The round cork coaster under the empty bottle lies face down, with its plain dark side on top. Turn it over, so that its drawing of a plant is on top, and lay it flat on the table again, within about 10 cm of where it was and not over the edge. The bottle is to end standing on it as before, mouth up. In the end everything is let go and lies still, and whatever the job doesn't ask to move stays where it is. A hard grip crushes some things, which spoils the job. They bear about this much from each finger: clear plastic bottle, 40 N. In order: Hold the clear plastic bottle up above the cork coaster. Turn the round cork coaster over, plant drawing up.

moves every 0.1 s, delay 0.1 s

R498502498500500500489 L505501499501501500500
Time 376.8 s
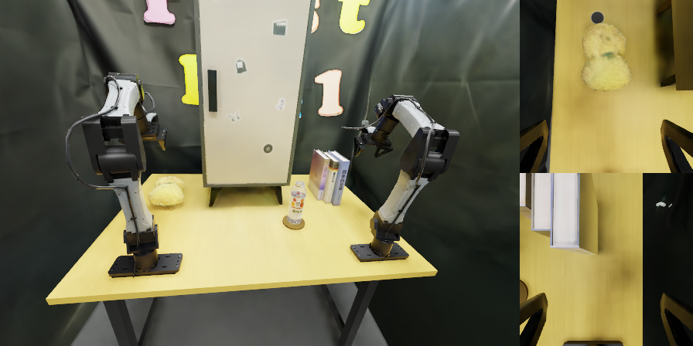C524 R619568466493590542599502514098 L399565435495589546599497515098

R496504496501500500489 L510502497502503499500
R493509492502500500494 L523506493504506499500
R489510488504500500500 L535505489507508498500
R484511483507501500500 L551505485511512497500
R481512481509502501500 L558504484513513495500
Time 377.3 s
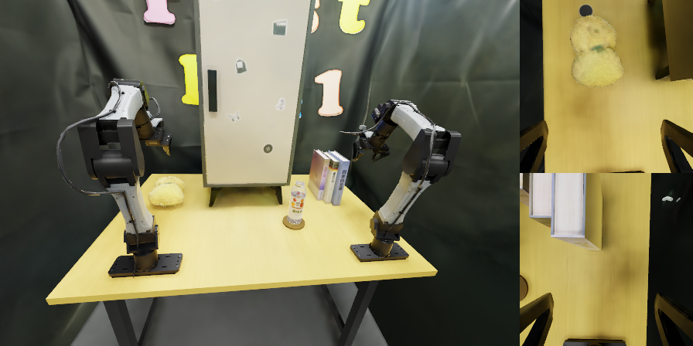C524 R616574463491591540599503516088 L406569433500589546600497507098

R480516480510503500500 L565507484514514494500
R480517482510505500500 L567508485515514493500
R481518483511506501500 L567510487515513492500
R482518485511507501500 L564509489516511492500
R483518485511508501500 L563509495516509492500
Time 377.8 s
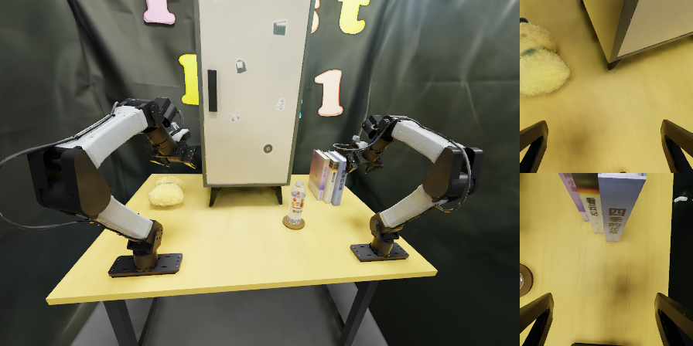C524 R606584452489588546598502520088 L435576423520581555597491477098

R483517486511508501500 L564509500516508491500
R484518486511509502500 L566510507517507490500
R485518486511510502500 L569510512518507489500
R485518486512511502500 L572509516519508487500
R485518487512511503500 L577507520519509486500
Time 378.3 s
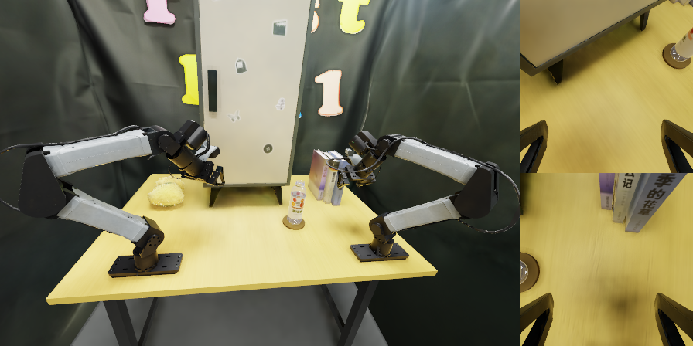C524 R595595441488585551597500524088 L463586417540572557587491451098

R487518488512512503500 L581509522519511486500
R488518488512513504500 L585507520519514485500
R487517488513514505500 L587503518520516484500
R486518488513514505500 L588498516521518483500
R486518489512514505500 L588496514521519483500
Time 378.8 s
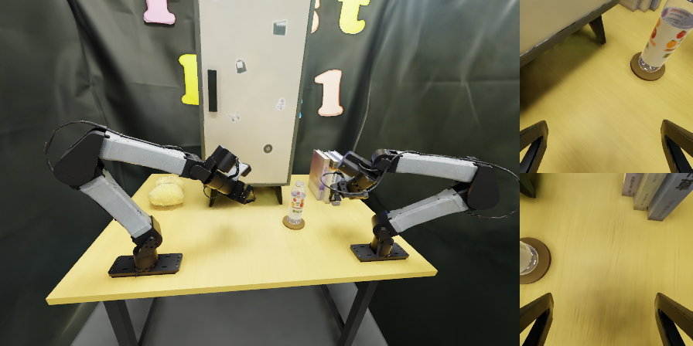C524 R585607430486580558597498525088 L496602422556560557574494433098

R486518490512513505500 L587497510520520483500
R489514493512512505500 L577494506518520484500
R491510495511511506500 L570487504516519484500
R495505500510510506500 L557475503514515484500
R497501502509508505500 L549468502512512484500
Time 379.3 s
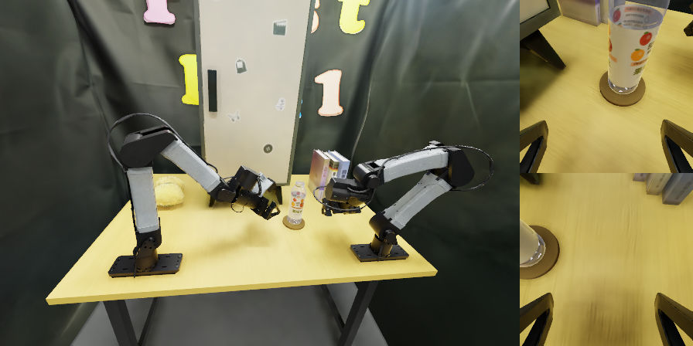C524 R579615423490577564598497519088 L518613425569550552560500420098

R501498505508506503500 L534470500509509487500
R504497506507504501500 L523475499506507490500
R505496506506503501500 L516480498505505493500
R506496506506502499500 L513483498504504494500
R506496506506502499500 L513484498503504494500
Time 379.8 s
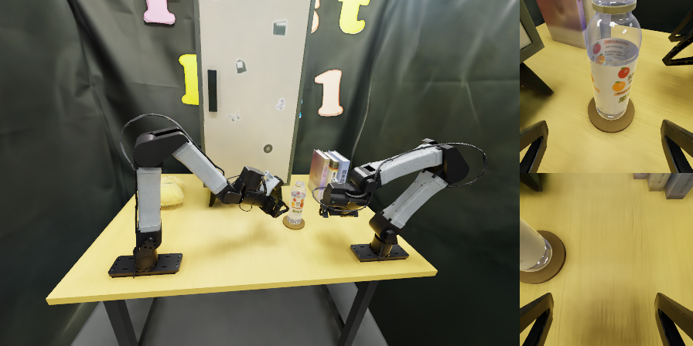C524 R577616423490575566599502514088 L526609426576541551555501417098

R506496506506501498500 L512485498503504495500
R506496505505501498500 L511487498502503496500
R506497504503501498500 L507492498501502497500
R506498502502500497500 L503497499
R506500501501500497500 L500502500
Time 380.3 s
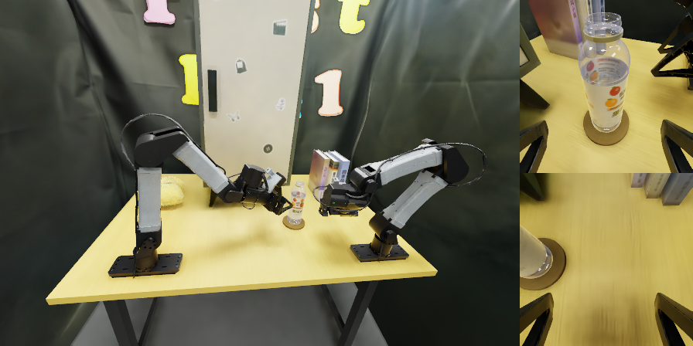C524 R577615424490572569599502513088 L529605426579536549553501415098

R505500501 L499503500
R503500500 L499502501
L499501501
L499501501
hold
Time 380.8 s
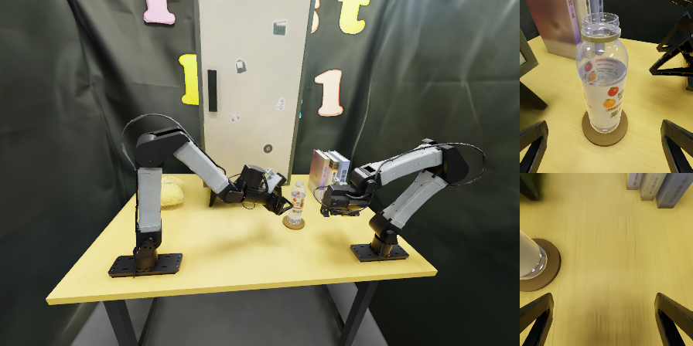C524 R578615424492571570599499513088 L529605425579536549552500415098

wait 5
L504502503
L510504507
L521505514500500500495
L528506518500500500495
L531504520500500500491
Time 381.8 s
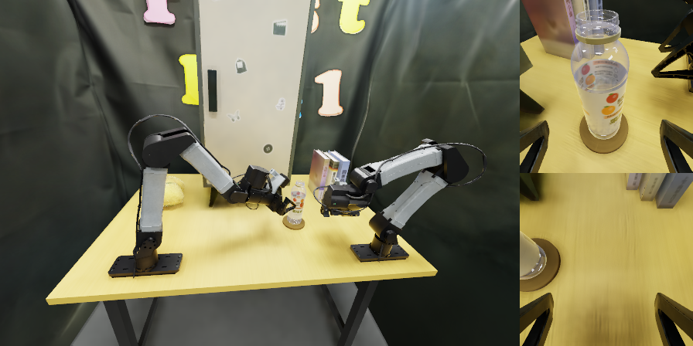C524 R578615424492571570599499513088 L535607428579537549552500415094

L529503521500500500492
L524503520500500501491
L519505518500500502493
L511508513499500503493
L506509510499500504500
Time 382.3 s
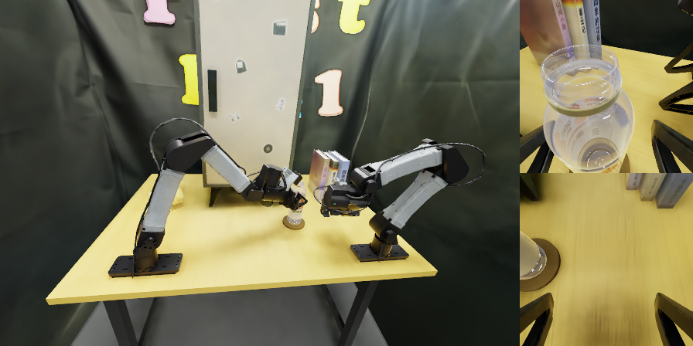C524 R578615424492571570599499513088 L547605434581533549552500415081

L500509507499500504500
L498509505499500504500
L496509504499499504495
L496509504499499504495
L497508504499499503491
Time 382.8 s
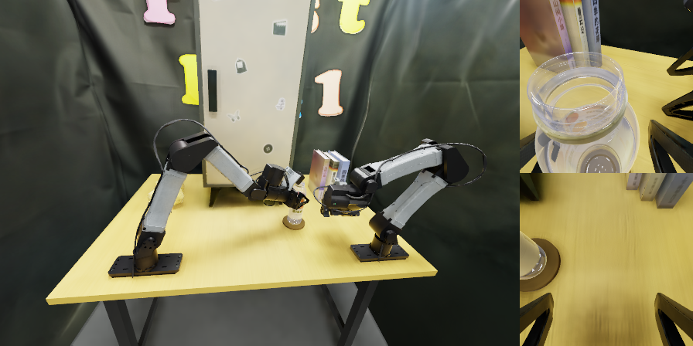C524 R578615424492571570599499513088 L548606435581534549552500414074

L497508504499499503491
L497507504499499503491
L497505503500500502491
L499502502500500501491
L500500500500500500492
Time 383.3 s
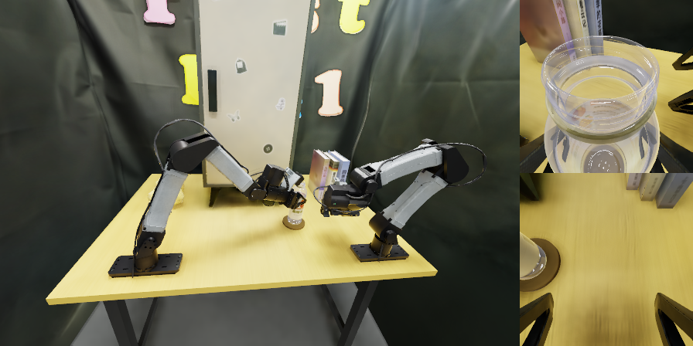C524 R578615424492571570599499513088 L547607436579536549552500415061

L500500499500500500494
L500500499500500500495
L500500500500500500495
L500500500500500500506
hold
L500497499
L500494499
R496503500501500500509 L497487497
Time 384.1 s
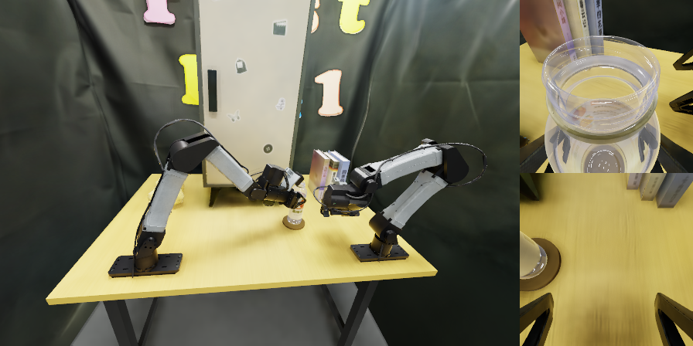C524 R578615424492571570599499513088 L547607437579537549552501415060

R491505501502500501508 L493480496
R481510501504500501505 L480475489
R471515501507500501500 L468470482
R457521502511500503500 L452469474
R447522504514501506500 L445470469501500497500
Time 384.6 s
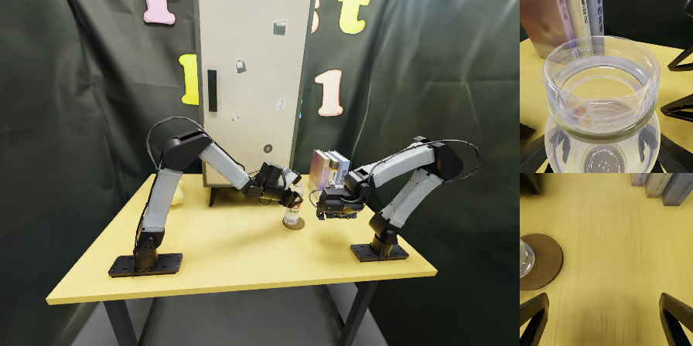C524 R574619424494571571599495514096 L542605434578539548552501415060

R440522506516501509500 L441475467502500497500
R437521506517501510500 L441479466502500497500
R443518506516501511500 L445482468502500497500
R451514505515501510500 L450483471501500497500
R465508505512501509500 L462487479
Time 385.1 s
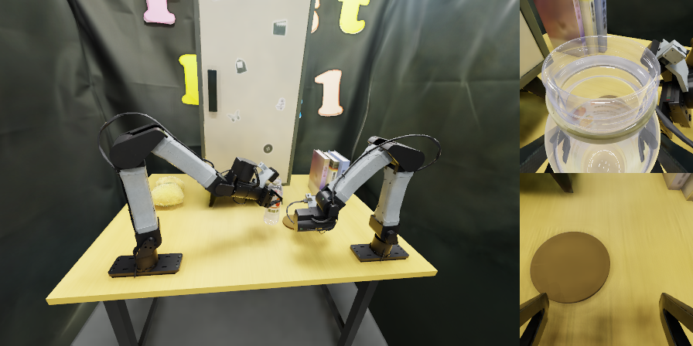C524 R554630424494560580599494513096 L519599422579538549552501415060

R475506505511501507500 L472491483
R487503504509501505500 L483497489
R494502503507500503500 L489500492
R498500503506500502500 L492499494
R499500503505500501500 L493497494
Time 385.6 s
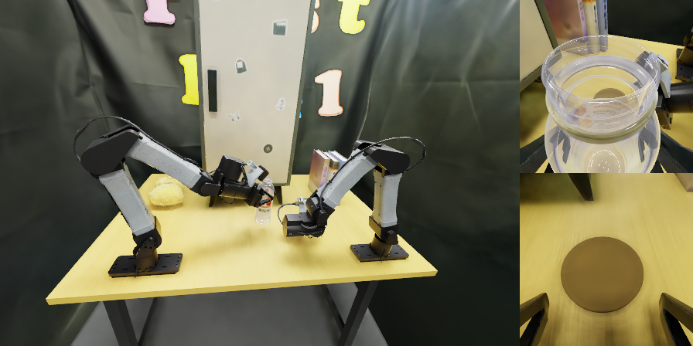C524 R546632425491555583599499512096 L512597419579538549552501415060

R501501503505500500500 L494496494
R501501502505500500500 L494496494
R501502502504500500500 L496496495
R502502501 L498496497
R502501501 L499497499
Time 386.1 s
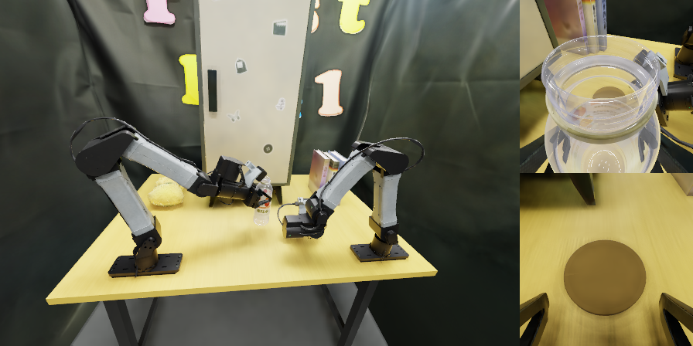C524 R546632426490552585599500512096 L510596417579537548552501414060

R503501501
R503502500
R503503500
R503503500
R503502500
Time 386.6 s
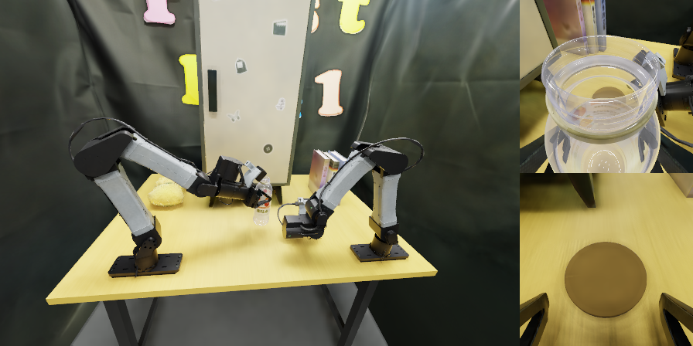C524 R546632426490551586599500512096 L510596417579537548552501414060

R502501500
hold
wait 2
R500507500
R499514499
R499519500
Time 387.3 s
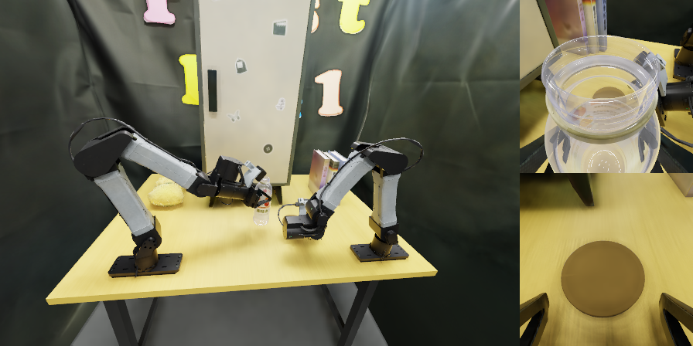C524 R546634426491551586599499512096 L510596417579537549552500415060

R498521501
R497517503
R496514506
R495508512
R496507516
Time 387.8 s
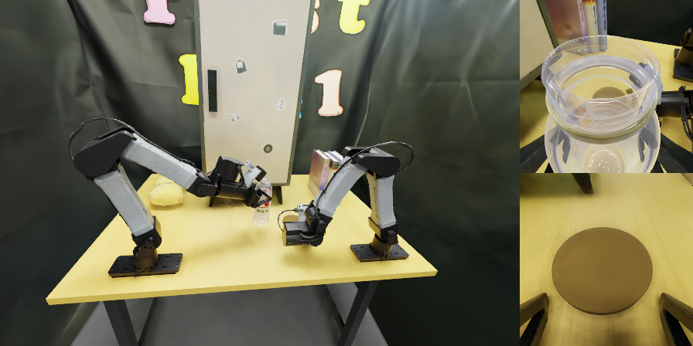C524 R546639426490549586599499512096 L510596417579537549552500415060

R496507520
R495507520497500499500
R495507516496499499500
R495507513495498499500
R495507507494498499500
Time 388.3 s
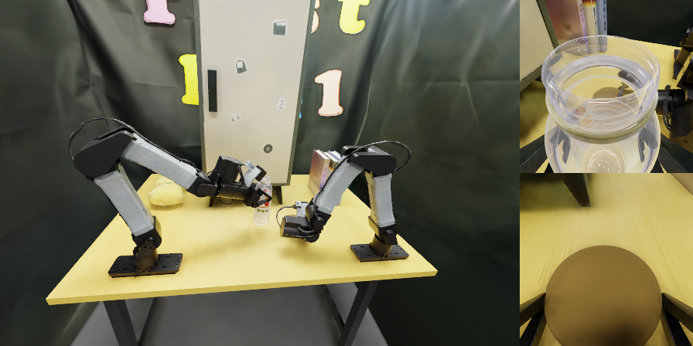C524 R546639434491546588599499510096 L510596417579537549552500415060

R496507503494498499500
R497507500494498499495
R498507500494498499495
R498507499493498499494
R498507499493499499495
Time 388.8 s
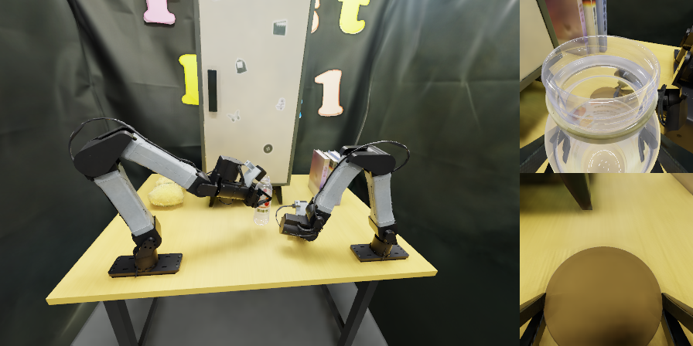C524 R545639435490546588599499511095 L510596417579537549552500415060

R499507499494499499495
R499507498494499499507
R500506498494499499500
R500506498494499499500
R500506498494499499500
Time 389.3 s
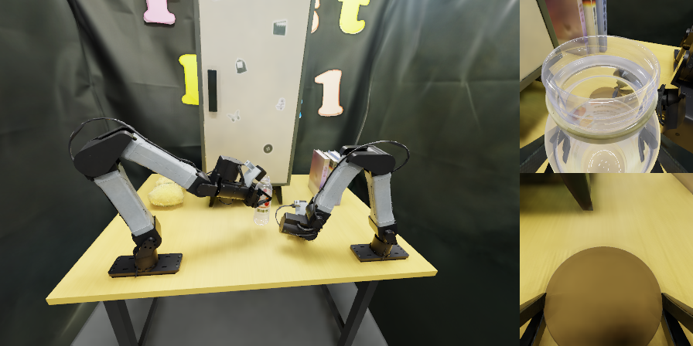C524 R545639436490546588599499511095 L510596417579537549552500415060

R500500497494499499500
R500494495494499499500
R501483492492500499500
R501474489489501498500
R500469489484504498500
R499467490481507500500
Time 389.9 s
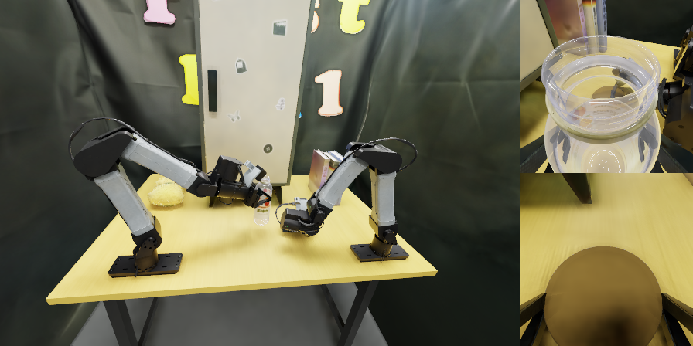C524 R545636434491555583599498512095 L510596417579537549552500415060

R503472491478509499500
R508477491477510498500
R510480490475510497500
R509480488475509499500
R508479488475510500500
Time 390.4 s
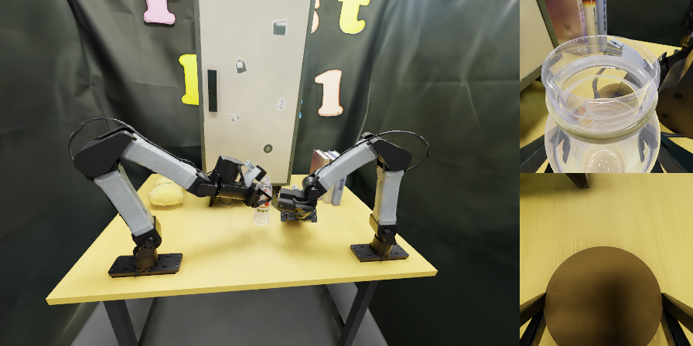C524 R544630431498577564600499504095 L510596417579537549552500415060

R507478487475510501500
R506478487474510502500
R506479486474509502500
R506479486474509503500
R505479485474509503500
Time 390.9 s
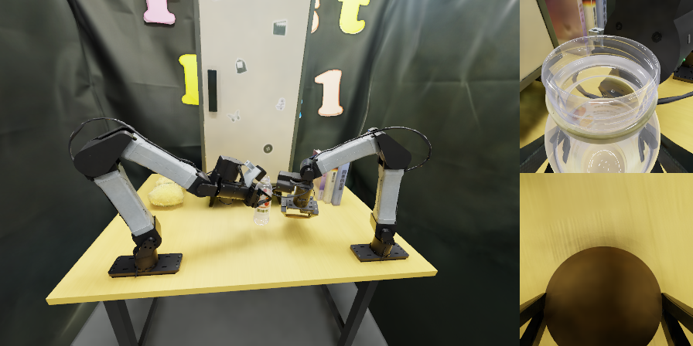C524 R545626428503594535600499492095 L510596417579537549552500415060

R504479484474508504500
R503480484474508505500
R503482483474507505500
R503483483473506506500
R502484483473506507500
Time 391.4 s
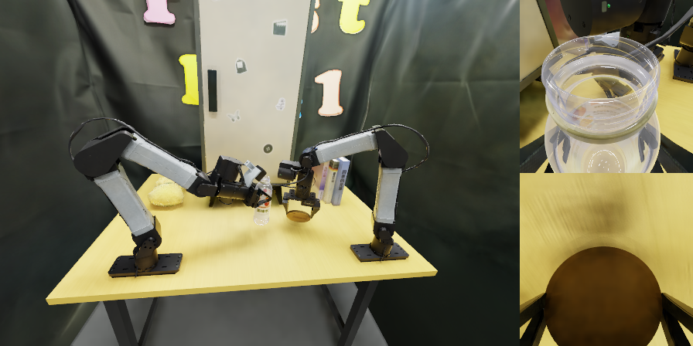C524 R546623424500600503598500480095 L510596417579537549552500415060

R501485483473506507500
R500486483474506508500
R499487482473505508500
R499489482473505509500
R500492482472505508500
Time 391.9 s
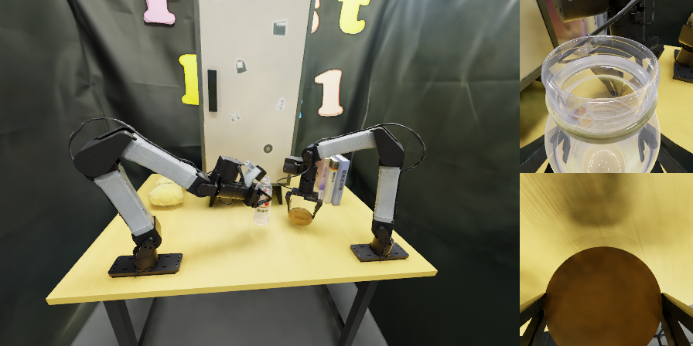C524 R547620422489596473595502469095 L510596417579537549552500415060

R502496480471506508500
R504499478470506507500
R504499477470506508500
R502497479471506509500
R501496481476504508500
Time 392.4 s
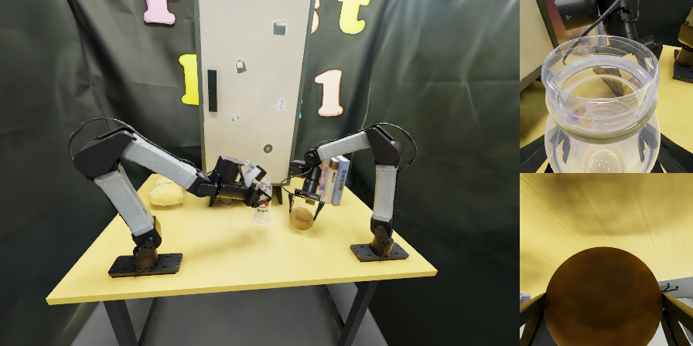C524 R548620419475581448592503460095 L510596417579537549552500415060

R499495484480503507500
R498494487486502505500
R499494489490501502500
R500495491492501500500
R500495493493501500500
